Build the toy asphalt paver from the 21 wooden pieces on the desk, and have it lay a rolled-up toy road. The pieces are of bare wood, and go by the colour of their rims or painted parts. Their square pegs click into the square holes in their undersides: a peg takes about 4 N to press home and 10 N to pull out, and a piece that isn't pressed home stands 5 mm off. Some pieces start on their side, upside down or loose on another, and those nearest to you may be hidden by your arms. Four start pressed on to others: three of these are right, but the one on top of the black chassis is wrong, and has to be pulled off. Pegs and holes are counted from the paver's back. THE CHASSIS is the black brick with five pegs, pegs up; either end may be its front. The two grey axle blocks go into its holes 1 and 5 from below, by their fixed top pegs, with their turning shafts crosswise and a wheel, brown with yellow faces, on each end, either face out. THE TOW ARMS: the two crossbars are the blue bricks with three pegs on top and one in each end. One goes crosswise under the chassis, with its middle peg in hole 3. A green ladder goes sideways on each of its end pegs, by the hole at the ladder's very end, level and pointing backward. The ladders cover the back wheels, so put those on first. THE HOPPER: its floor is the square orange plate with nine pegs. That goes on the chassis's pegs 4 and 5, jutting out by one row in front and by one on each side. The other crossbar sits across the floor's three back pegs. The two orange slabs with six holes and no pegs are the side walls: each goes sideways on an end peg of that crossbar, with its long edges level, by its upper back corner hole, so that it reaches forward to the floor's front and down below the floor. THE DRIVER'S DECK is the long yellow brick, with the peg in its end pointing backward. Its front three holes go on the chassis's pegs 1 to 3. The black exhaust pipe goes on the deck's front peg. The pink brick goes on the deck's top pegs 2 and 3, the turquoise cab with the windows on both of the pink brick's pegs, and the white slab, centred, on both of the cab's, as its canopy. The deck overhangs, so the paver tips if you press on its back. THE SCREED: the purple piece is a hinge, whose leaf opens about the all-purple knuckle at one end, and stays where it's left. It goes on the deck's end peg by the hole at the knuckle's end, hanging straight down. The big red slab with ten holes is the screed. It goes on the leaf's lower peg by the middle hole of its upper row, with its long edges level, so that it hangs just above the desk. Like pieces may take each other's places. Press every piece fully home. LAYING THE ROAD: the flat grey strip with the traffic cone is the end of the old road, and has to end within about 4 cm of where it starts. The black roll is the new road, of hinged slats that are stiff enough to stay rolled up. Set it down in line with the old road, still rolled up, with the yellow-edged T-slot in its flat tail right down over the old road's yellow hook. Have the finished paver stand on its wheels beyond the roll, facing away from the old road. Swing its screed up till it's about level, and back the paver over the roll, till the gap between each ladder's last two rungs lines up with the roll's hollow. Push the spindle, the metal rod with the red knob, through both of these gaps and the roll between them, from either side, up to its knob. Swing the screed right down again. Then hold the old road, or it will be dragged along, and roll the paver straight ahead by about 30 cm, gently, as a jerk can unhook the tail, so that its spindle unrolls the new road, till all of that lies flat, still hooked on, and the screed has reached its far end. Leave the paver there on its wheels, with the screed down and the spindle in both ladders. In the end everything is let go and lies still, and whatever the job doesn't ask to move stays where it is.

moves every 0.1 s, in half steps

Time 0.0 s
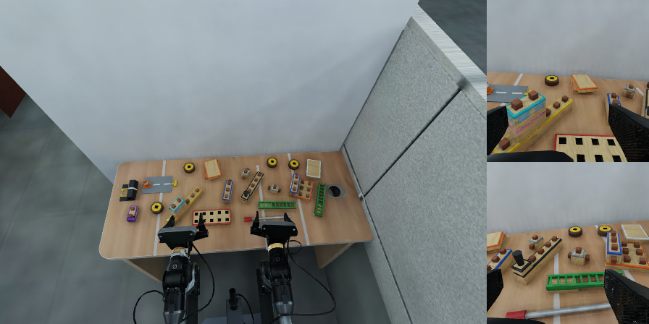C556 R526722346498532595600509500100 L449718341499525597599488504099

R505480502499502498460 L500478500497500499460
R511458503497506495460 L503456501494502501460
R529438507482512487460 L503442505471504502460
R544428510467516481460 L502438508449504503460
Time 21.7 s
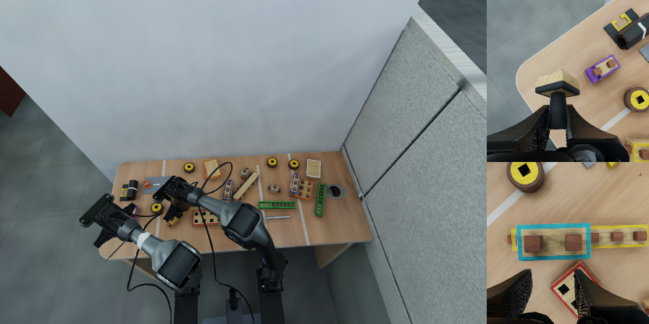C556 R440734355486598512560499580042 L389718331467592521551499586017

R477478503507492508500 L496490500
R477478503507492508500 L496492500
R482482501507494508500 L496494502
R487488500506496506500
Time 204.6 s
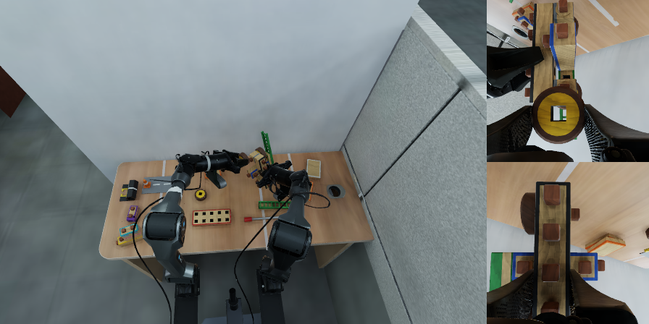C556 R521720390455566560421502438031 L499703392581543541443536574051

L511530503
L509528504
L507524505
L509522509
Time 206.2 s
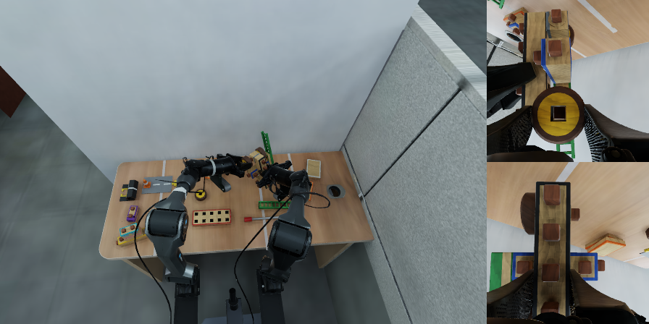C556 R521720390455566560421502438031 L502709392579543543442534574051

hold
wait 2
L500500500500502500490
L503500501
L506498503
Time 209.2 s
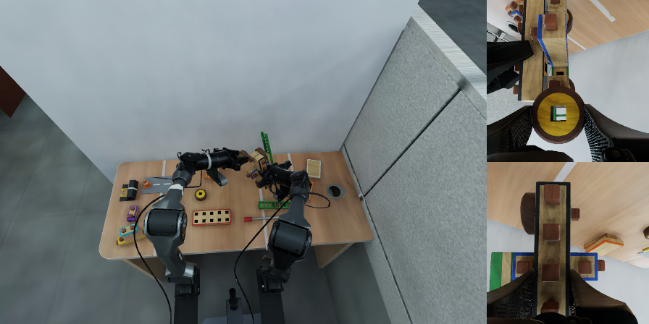C556 R520720390454566559422501438031 L499702395580542542443537573051

R504500503 L488484495495502498490
R502500504 L490484494
L488486495
L489486497
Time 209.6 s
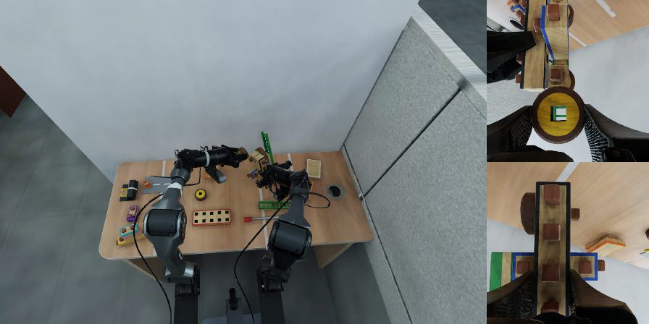C556 R521720390455566560421502438031 L498699396581542542443538573051

L489490497497504499490
L492496493
L493504492
L495508491
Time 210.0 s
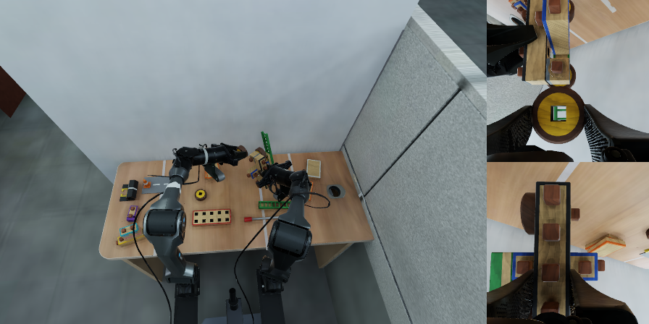C556 R521721390455566560421502438031 L498697396581541541444538573051

L496508493
L496508493
L496508493
L497508495
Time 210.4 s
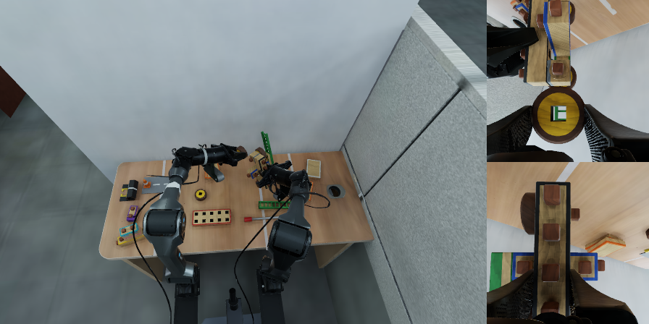C556 R521721390455566560421502438031 L497697396582541540444538573051

L498506496
L499506498
L499506498
L499504498
hold
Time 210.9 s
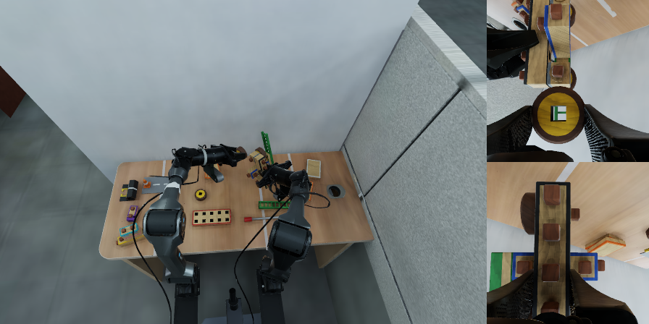C556 R521720390455566560421502438031 L497698395582542540444539573051

hold
hold
L507514496
L511526492
L515536490
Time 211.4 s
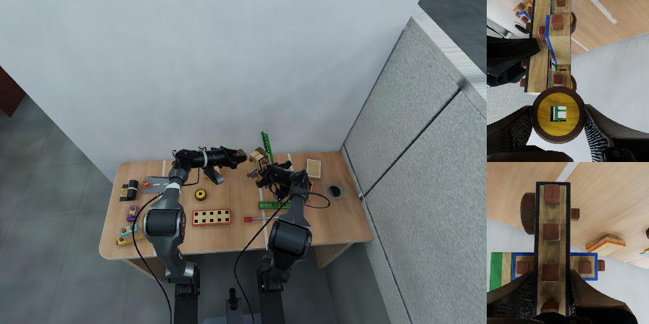C556 R521720390455566560421502438031 L497701394582543539444540573051

L517534493504498498490
L516528496506496499490
L515522499506496499490
L512516500506496499490
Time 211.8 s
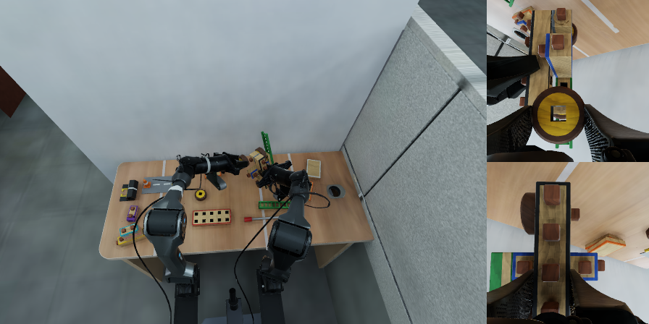C556 R521720390455566560421502438031 L499707392582542539445539574051

L510510501
L511508503
L515508506
L515508508
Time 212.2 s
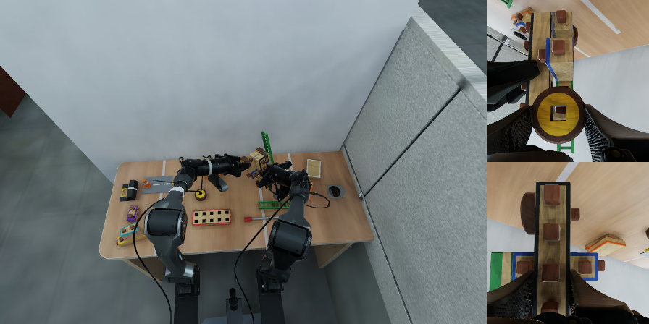C556 R521720390455566560421502438031 L501709392582541540444538574051

L514508508
L509506509
L506504506
L503502505
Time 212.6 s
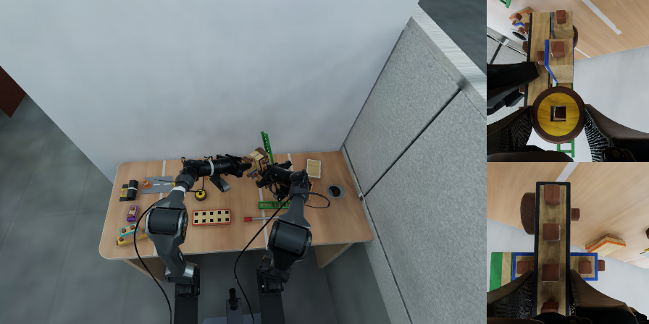C556 R521720390455566560421502438031 L502709392582541540444538574051

L505500504
L503500505
L503500505
L503500505
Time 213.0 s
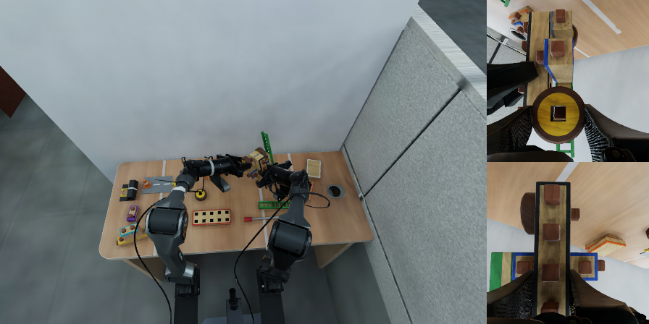C556 R521720390455566560421502438031 L502710392582541541444538574051

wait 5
L500498500
hold
hold
L503498501
L506498503
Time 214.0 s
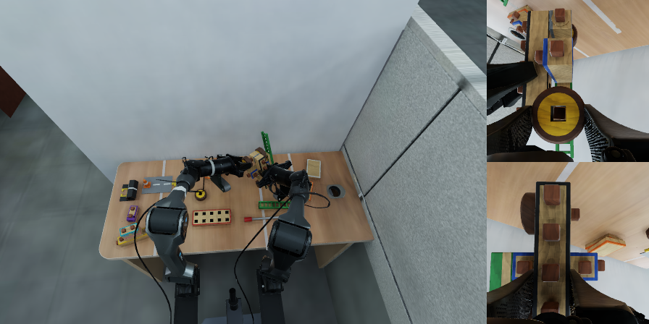C556 R521720390455566560421502438031 L503710392581541541444538573051

L508498507
L509498509
L507496508
L503494505
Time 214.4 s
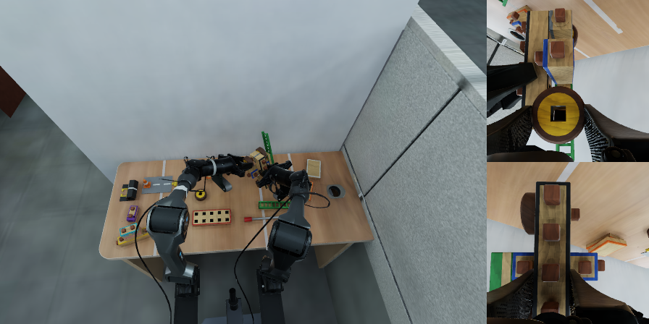C556 R521720390455566560421501439031 L504710393581541541444537574051

L500494504
L500494504
L502494504
L502496504
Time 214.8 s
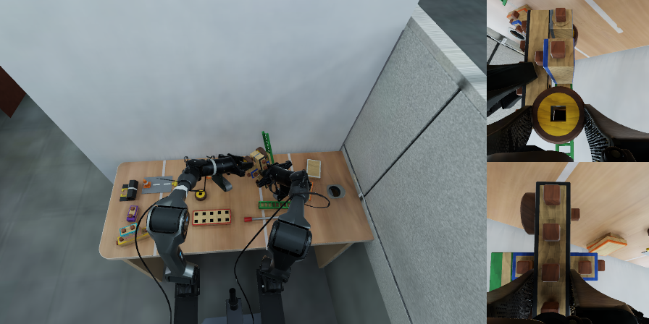C556 R521720390455566560421501439031 L504710393581541541444538573051

L502496504
L501496502
L499496503
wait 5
L492498493
L483500489
L478482489
L475466488501502502490
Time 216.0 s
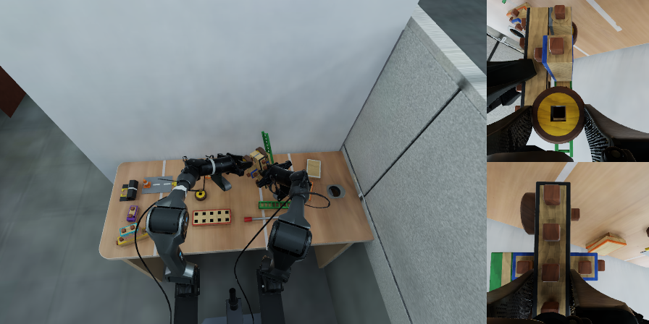C556 R521720390454566560421501438031 L502708393581541542443538573051

L481470490
R504500503 L486470492
R506498503 L491474491
R506498503 L493474490
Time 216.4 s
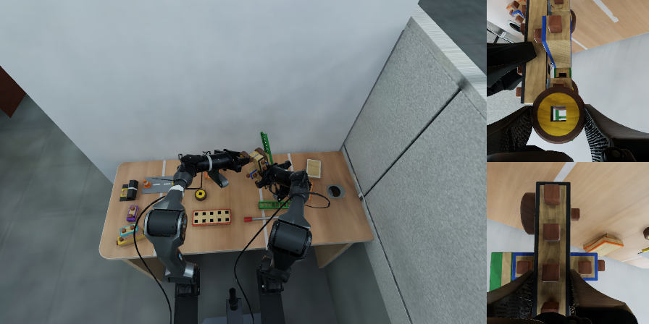C556 R520720390454566559422501437031 L500703394581541542443537573051

R506498503 L492478489
R505498504 L492482489
R504498503 L492486489
R504498503 L493486490
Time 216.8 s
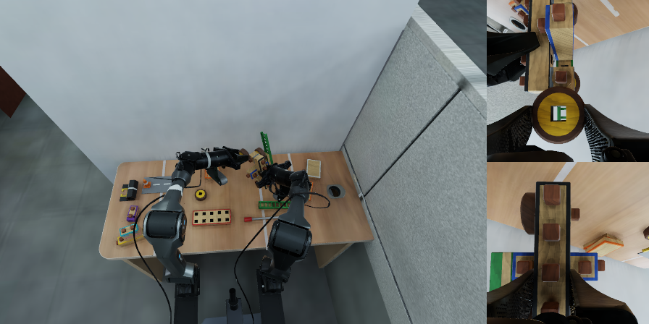C556 R520720390454566559422501438031 L500700394581541542443538573051

R504498503 L493486490
L493488490
L494494489
L496498489
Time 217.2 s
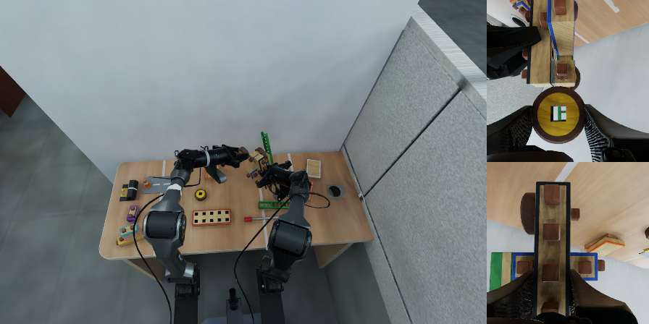C556 R520721390454566559421501438031 L499697395581540542443538573051

L496502489
L496502489
L496502489
L496502489
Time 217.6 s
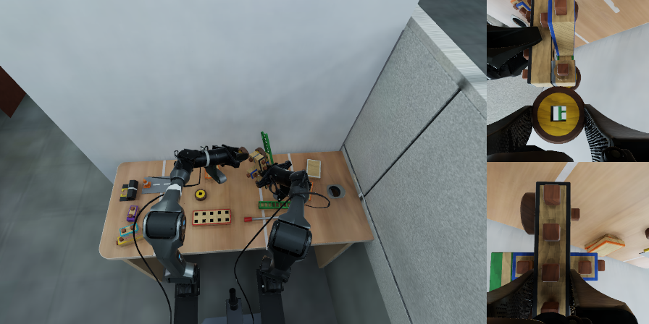C556 R520721390454566559421501438031 L499697394581541542443537574051

L497502490
L498504492
L500506496
L501506497
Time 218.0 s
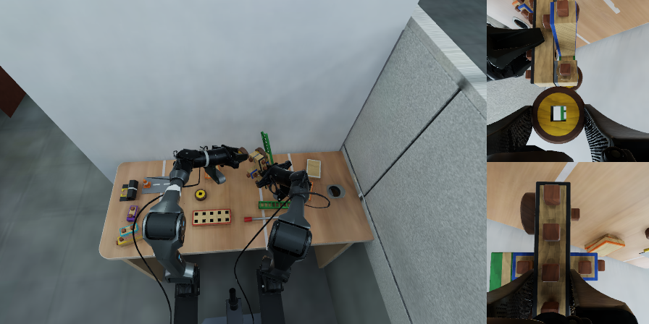C556 R520721390454566559421501438031 L499697394581541541444537574051

L499506498
L499504498
hold
hold
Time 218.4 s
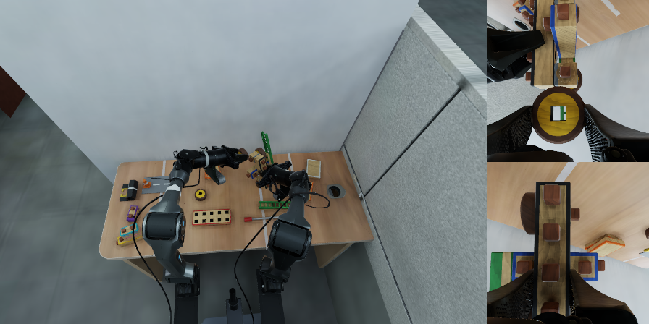C556 R520721390454566559421501438031 L498697393581541541444537574051

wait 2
L504514498
L507528496
L509538495
L509538500
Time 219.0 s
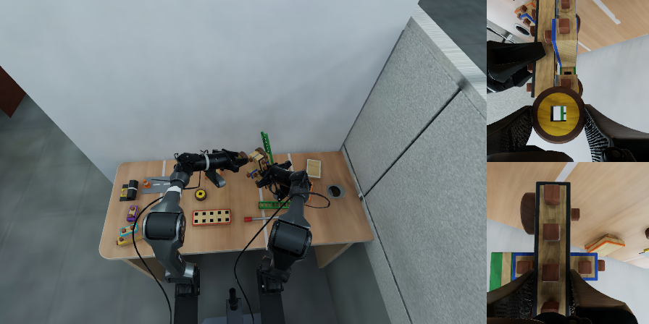C556 R520721390454566559421501438031 L499702392582542540444538574051

L511536503
L509532504
L507528505
L507524505
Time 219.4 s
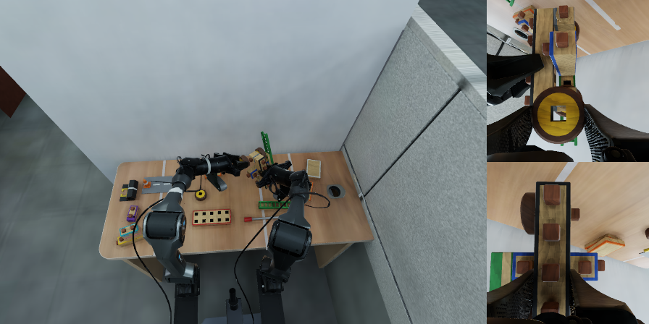C556 R520720390454566559421501438031 L500706391582541540444537574051

L509522509
L513520511
L514520513
L513518511
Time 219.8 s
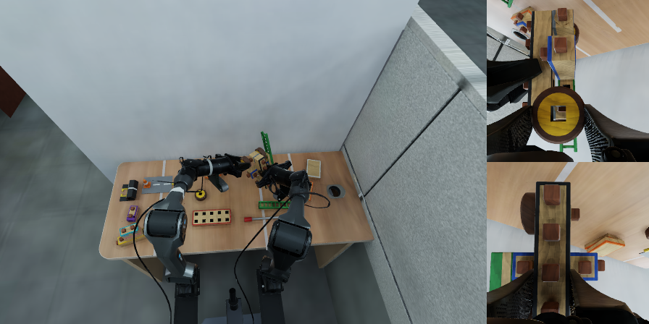C556 R520720390454566559421501438031 L501708391582541540444537575051

L510514510
L505510509
L504508507
L504508507
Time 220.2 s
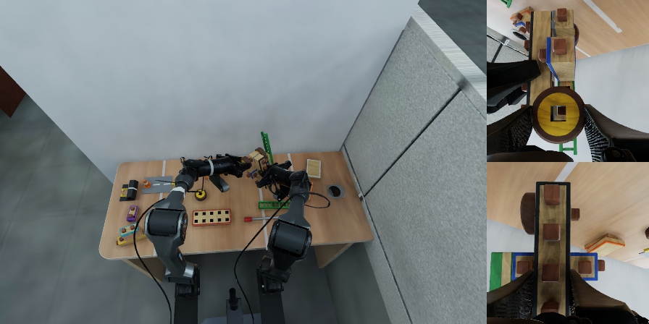C556 R520720390454566559421501438031 L502709391582541541444537574051

L504508507
L501506506
L502504504
hold
